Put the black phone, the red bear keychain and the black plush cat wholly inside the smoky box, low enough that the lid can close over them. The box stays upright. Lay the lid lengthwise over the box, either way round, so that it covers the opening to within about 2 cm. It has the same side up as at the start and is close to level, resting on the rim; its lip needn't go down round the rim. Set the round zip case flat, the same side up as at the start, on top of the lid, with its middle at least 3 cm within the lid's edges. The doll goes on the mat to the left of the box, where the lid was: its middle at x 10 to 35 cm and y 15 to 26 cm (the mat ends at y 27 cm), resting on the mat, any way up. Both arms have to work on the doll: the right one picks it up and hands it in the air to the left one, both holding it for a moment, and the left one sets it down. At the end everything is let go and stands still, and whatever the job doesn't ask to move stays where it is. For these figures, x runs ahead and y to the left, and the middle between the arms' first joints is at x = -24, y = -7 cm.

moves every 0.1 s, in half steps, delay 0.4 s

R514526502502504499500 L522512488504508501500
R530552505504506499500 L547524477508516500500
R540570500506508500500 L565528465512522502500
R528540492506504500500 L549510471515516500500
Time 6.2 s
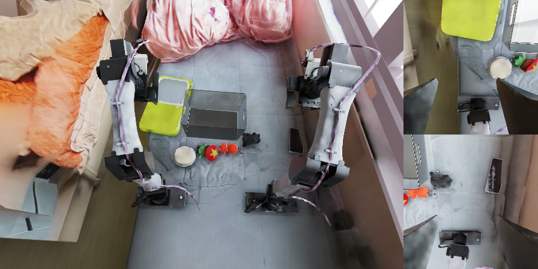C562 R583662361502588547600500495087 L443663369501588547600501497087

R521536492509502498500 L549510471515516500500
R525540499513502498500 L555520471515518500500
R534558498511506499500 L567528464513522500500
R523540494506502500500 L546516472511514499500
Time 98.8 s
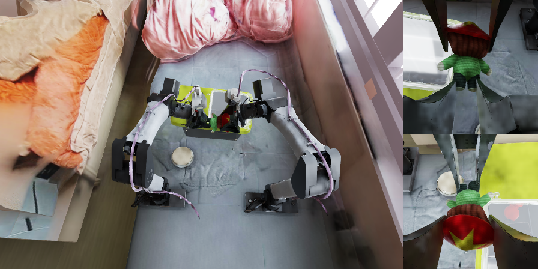C562 R514685358408539505506501600063 L505687359594535497497498400026

L504490499
L504490499
L504490499
L504492499
L504492499
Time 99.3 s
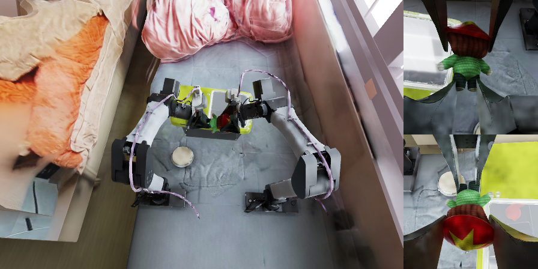C562 R514685358408539505506502600063 L505687359593536497497498400026

L504492499
L504492499
L502494499
L502494499
L503494497
R500502500500502500524 L503494497
R500502500500500500524 L503496497
R500502500500500500520 L502496499
L492506506
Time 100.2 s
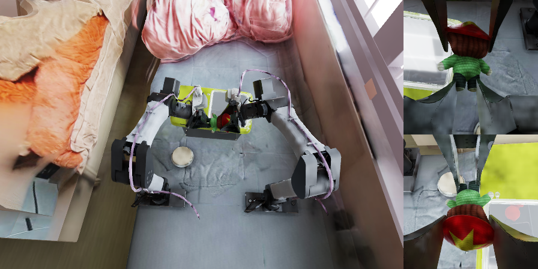C562 R514684358408539505506502600063 L506687359593536497497498400026

R526494497 L462502509501494504490
R551486497 L434494511500494506490
R544480507508500500500 L442494520507494504490
R534480512521498500500 L439506536518488501490
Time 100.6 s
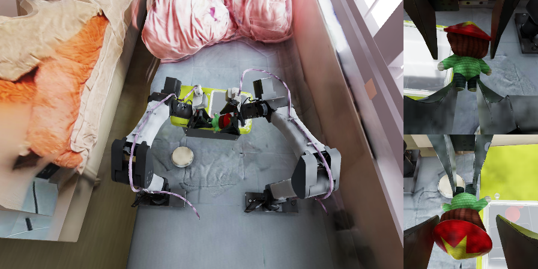C562 R513684358408538505506502600085 L507685358594532494494498400026

R526486497515494498500 L426516532513480504490
R528488492513494498500 L412520528506474506490
R518488501515496500500 L409520525505470506490
R510492507515496500500 L409520525504468507490
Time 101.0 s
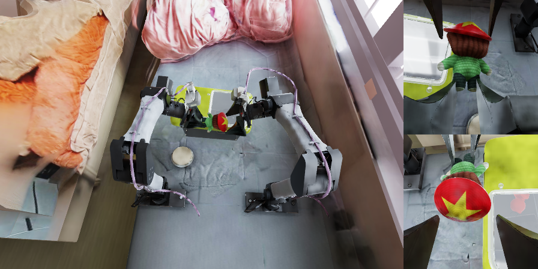C562 R519683356408540504508508599086 L500681357594533495497496400026

R505492506510498501500 L411522519502468507490
R486506490509496498500 L412524515500468506490
R466520475506496494500 L409526516498466506490
R455532455501496490500 L414528516496468505490
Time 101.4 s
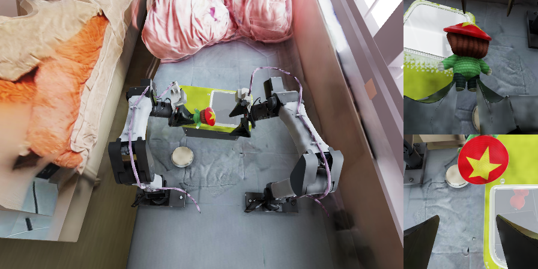C562 R522682354409541503506506600086 L487681362594532511512499401026

R451542441492498485500 L418530521493466502490
R454548444490500484500 L420530528492464500490
R459552448489502482500 L427530528489466497490
R460556452489502482500 L429530529485464489490
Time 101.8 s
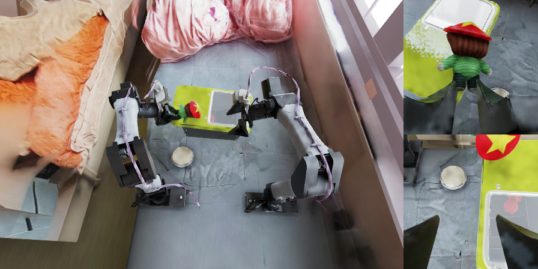C562 R520682356409540504504498600086 L475681366591532527528504404026

R456556458493504481500 L427530532483462487490
R459554463493504481500 L432534530481462482490
R460556467493504481500 L435536528477462478490
R456558474496504480500 L434538530475460473490
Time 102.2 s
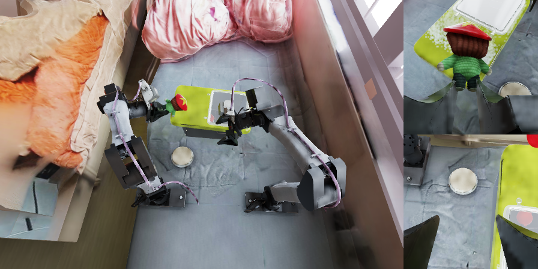C562 R510687347411545499498497600086 L462681372584532545544510411026

R458562479496504480500 L438536525475460473490
R463568485494504479500 L444554525472458469490
R463568491496506480500 L447570530473458467490
R467560492497504482500 L453578523469458465490
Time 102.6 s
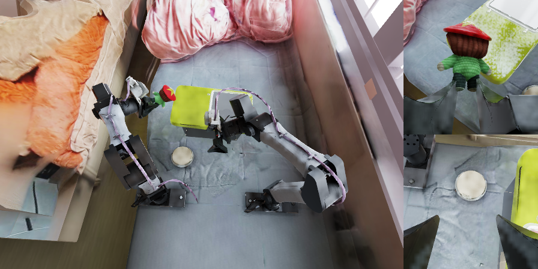C562 R499693341414550496494497600086 L449680383574525562560517422026

R472554496497504482500 L471600519464462466490
R477546501498504485500 L486624519466466469490
R471538506502502488500 L494640519467468471490
R476520510504502493500 L498620512468474476490
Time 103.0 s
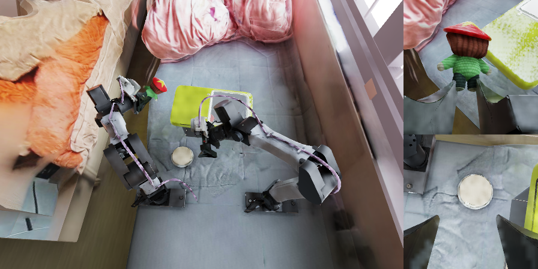C562 R490700338417556494492499600086 L441681391566516573571519432026

R474512511506502494500 L502616513469476478490
R471508514506502495500 L501612517477478487490
R467512513506500495500 L507628519477480487490
R476512511506500495500 L501614511474480488490
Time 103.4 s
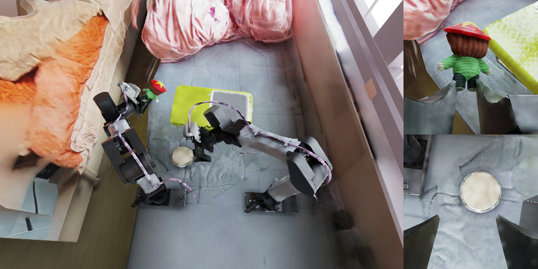C562 R486708337422562491491503600086 L440692395561513579578511438026

R478510510506500495500 L499614510476480489490
R476508511507500496500 L497610511481482492490
R471510512507500496500 L501628511480482492490
R478508510506500495500 L498610499476482491490
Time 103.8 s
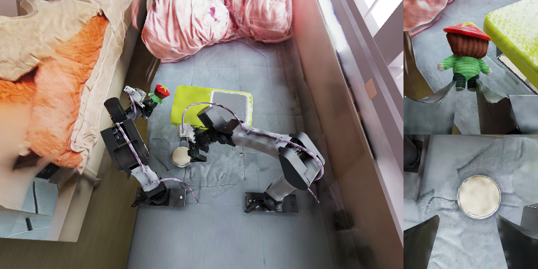C562 R482711338423564491491503600086 L442704399560513579579507439026

R476510511506500495500 L495606494478482491490
R471512512506500495500 L489606495485482495490
R470516510506500495500 L490614491481484492490
R470518510506500495500 L492612485478484491490
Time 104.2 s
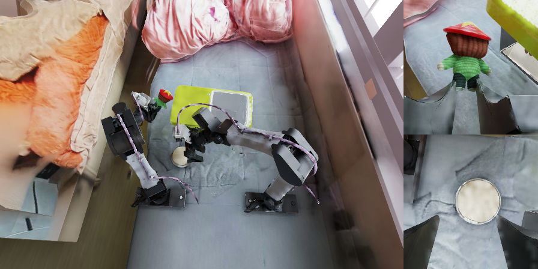C562 R478713338425565490489503599086 L444716402559513579580505440026

R472514510506500495500 L492576485481484492490
R474510511506500495500 L491550487483484495490
R476510510506500495500 L491538489485484495530
R478510510505500497500 L491536489485484495530
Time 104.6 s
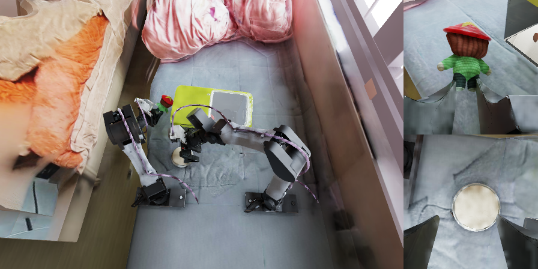C562 R474716339427567490488503599086 L445728403559513580580505440026

R481510509 L491536489485484495522
R483508507505500497500 L491536489485484495500
R481506507505500497500 L480514475489486497500
R481506507505500497500 L471490464492490498500
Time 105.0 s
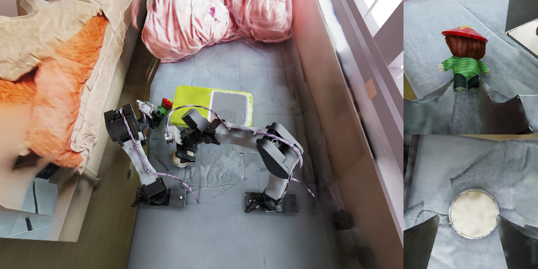C562 R471718340428568489488502599086 L445731403559514580580503440033

R483506507505500497500 L467452463496494499510
R488506507506500495500 L461414471505496504510
R488506507 L468404480512500508506
R488506505 L475402480514502510512
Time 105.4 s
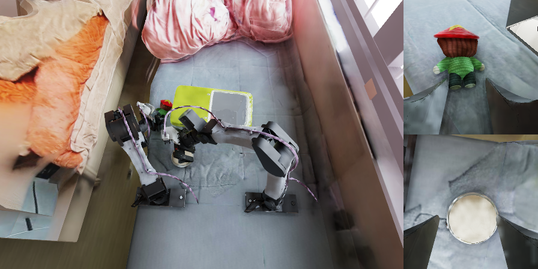C562 R469719340429569489487503599086 L445735400556518581582497443055

R490508505 L475408478512502508512
R491508503 L474406482514502510507
R492504506 L478426489514502510500
R492502506 L478430497515502511512
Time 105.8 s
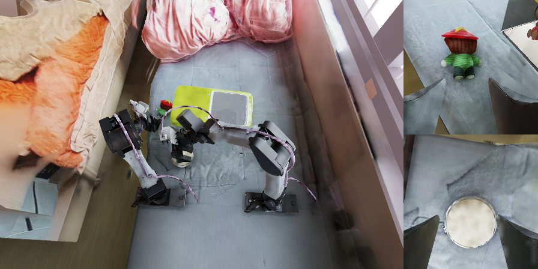C562 R467720341429570489487502599086 L441725395554521581584492446066

R490502505 L475432501515500511512
R493504504 L473432500514500508507
R493504504503500497500 L475432501515500511500
R493502504 L479440502515500511500
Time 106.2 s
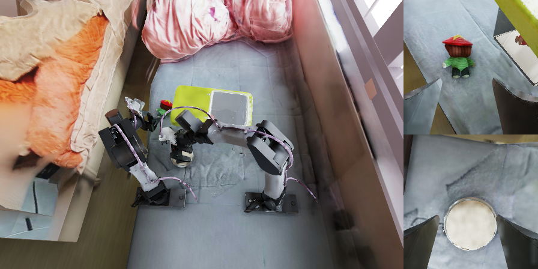C562 R466721341430570489486502599086 L440716390555521581584491446078

R493502504 L480446502514502510500
R495504503 L480450502512502508500
R495506503 L478448504514500510500
R498506501 L479448502514500510500
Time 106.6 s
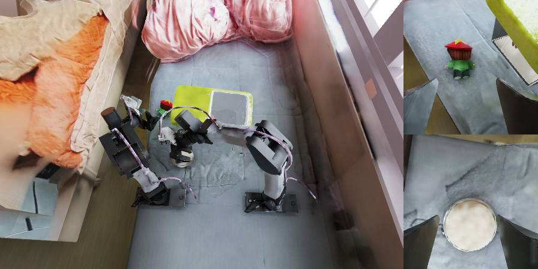C562 R466721341430570489486502599086 L438710389554521581584491446086

R498502501 L480448502514500510500
L480456504515500511500
L482462505514500508500
L484466506512500508500
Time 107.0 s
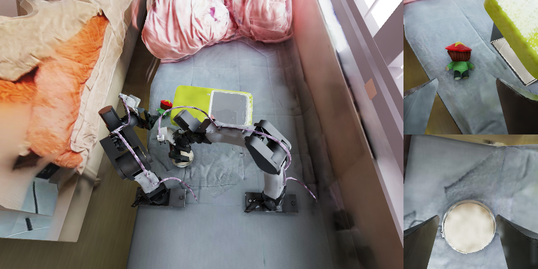C562 R465722341430571489486502599086 L438708388555521581583491446086

L484466506512500508500
L484466506512500508500
L484466506512500508500
L488472505510500507500
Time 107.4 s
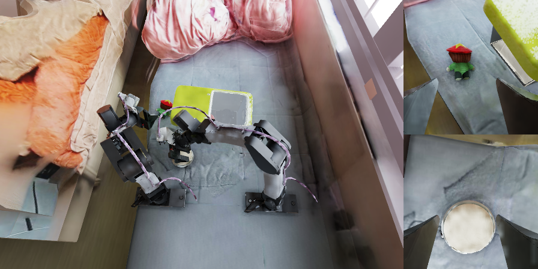C562 R464722341430571490487501599086 L437706388555520581584492446087

L493482504506500506500
L495492503
L498498501
hold
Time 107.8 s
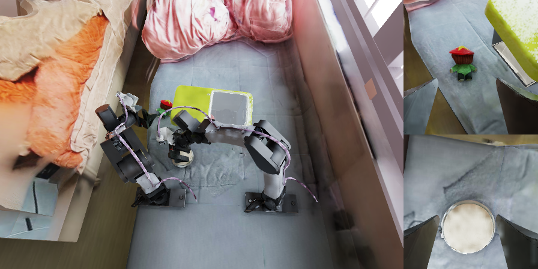C562 R464722341431571490487501599086 L436703389554519582584495446087

hold
hold
R499506498503492489500
R495512494508482475500
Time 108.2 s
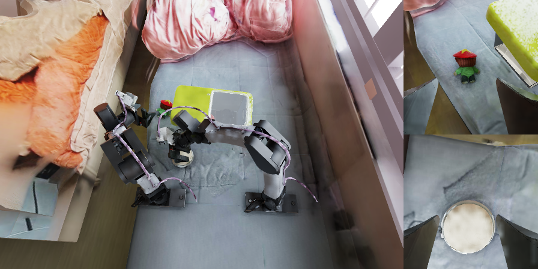C562 R464722341431571490487501599086 L435701389554518582584498445087

R489514495513476471500
R485514500517472472500
R487514502517470472500
R488514507519470472500
R491520510516478482500
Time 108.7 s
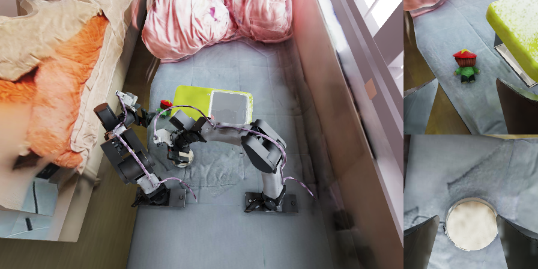C562 R465723340437577486484504599086 L435701389554518582584498445087

R493524510512486493500
R501524511509494498500
R503524509
R507522504
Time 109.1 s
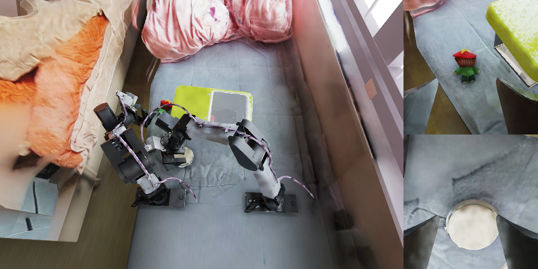C562 R463726338457588482469505595086 L435701389554518582584498445087

R515526498
R523526499497498495500
R527524500497498495500
R530522503
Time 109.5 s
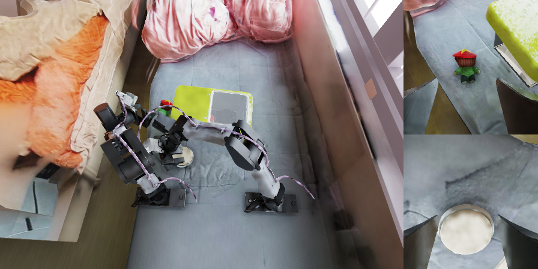C562 R461727339458589485466500594086 L435701389554518582584498445087

R534518504
R532514505
R529508509
R524508511
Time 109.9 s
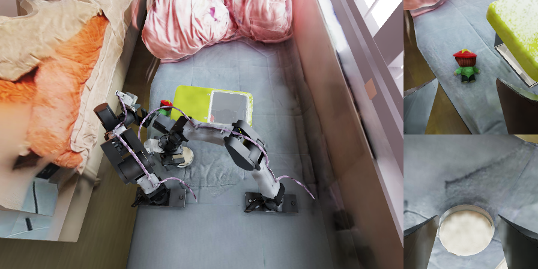C562 R462728339458590484465500594086 L435701389554518582584498446087

R524510509
R522508509
R523510507
R523514507
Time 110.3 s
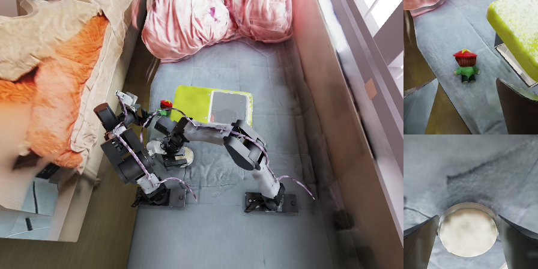C562 R464731339460590483464501593086 L435701389554518582584498446087

R524516509
R525518508
R525516508501500498476
R525516508501500496476
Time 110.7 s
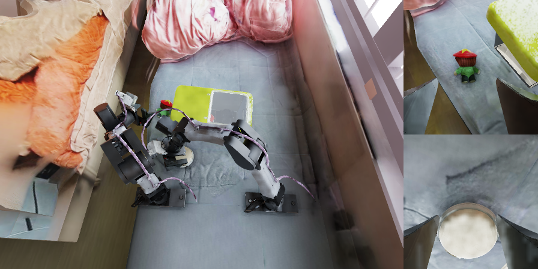C562 R464731339459590483464501593086 L435701389554518582584498446087

R527518508501500496481
R527518508501500496481
R525518508500502494481
R525518508500502494490
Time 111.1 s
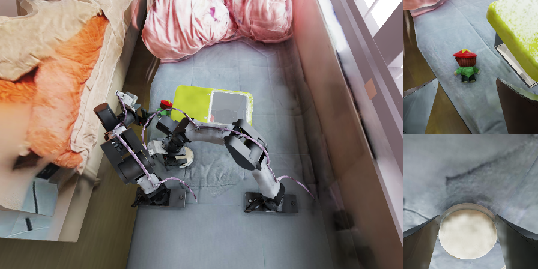C562 R464731339458589483464501593082 L435701389554518582584498446087

R525518508500502494490
R525518508500502494490
R525518508500502494490
R525518508500502494490
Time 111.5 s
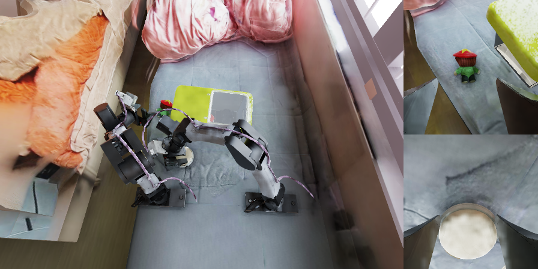C562 R464731339457589483464500593082 L435701389554518582584498446087

R524518505500502494490
R524518505500502492490
R523518507500502492514
R523516507500502492506
R520498504500502492504
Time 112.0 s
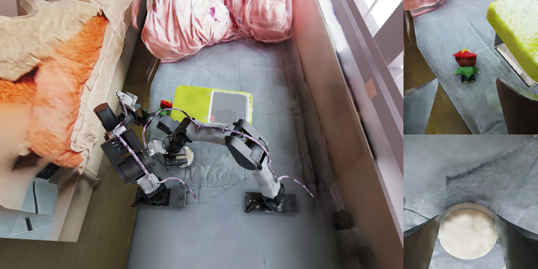C562 R464731339457588483464501593082 L435701389554518582584498446087

R514480502500502494500
R517466505496502505500
R518454510494504521500
R518452510489504530500
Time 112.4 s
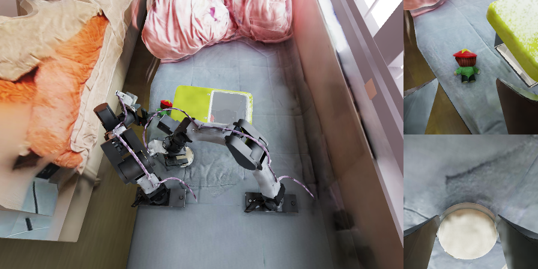C562 R464731339457588483463500593085 L435701389554518582584498446087

R511452505487502536500
R499452496486498538500
R491454487489496530500
R488456486494494521500
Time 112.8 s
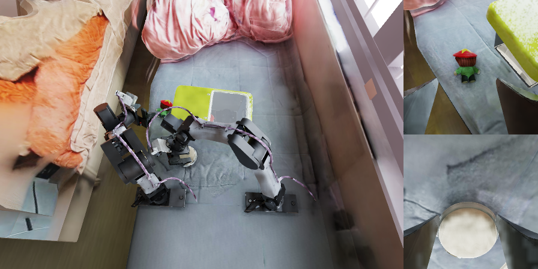C562 R469731341457588482466503594085 L435701389554518582584498446087

R483458487497494518500
R485460489499496516500
R484460491500496515500
R486458492498498512500
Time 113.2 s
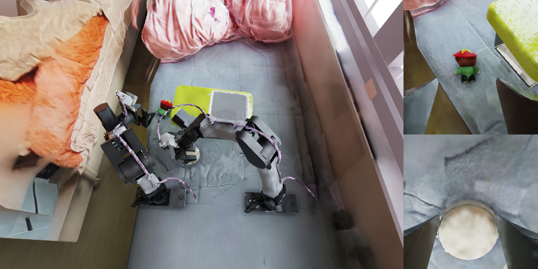C562 R472730342447582479468504595085 L435701389554518582584498446087

R487464496499498510500
R489476497500498508500
R492488500
R496494501
